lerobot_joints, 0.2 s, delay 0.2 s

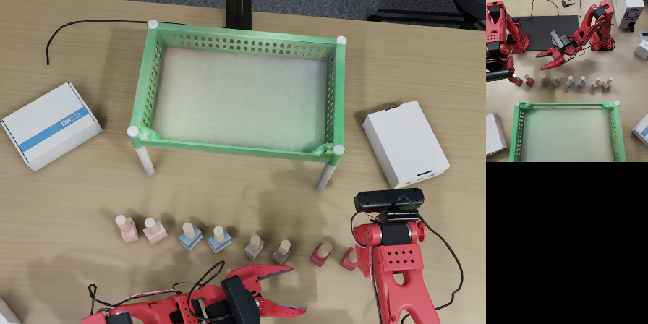R joints -8 -18 18 91 1, 160 -171 90, -2 -1 -100, -99 -12 2, 41. L joints 65 6 56 -44 -92, 119 -69 69, 42 -85 -31, 90 42 7, 53. Camera 4 7 831, 36 1 -93, 6 -100 2
{"right_j1.pos": -8.5, "right_j2.pos": -18.5, "right_j3.pos": 18.5, "right_j4.pos": 91.0, "right_j5.pos": 1.0, "right_grip.pos": 35, "left_j1.pos": 64.8, "left_j2.pos": 5.5, "left_j3.pos": 55.8, "left_j4.pos": -43.5, "left_j5.pos": -91.7, "left_grip.pos": 46}

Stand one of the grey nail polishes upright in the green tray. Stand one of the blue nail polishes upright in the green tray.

{"right_j1.pos": -16.2, "right_j2.pos": -37.9, "right_j3.pos": 30.1, "right_j4.pos": 82.0, "right_j5.pos": 28.4, "right_grip.pos": 36, "left_j1.pos": 57.7, "left_j2.pos": -36.5, "left_j3.pos": 80.0, "left_j4.pos": -24.4, "left_j5.pos": -91.3, "left_grip.pos": 46}
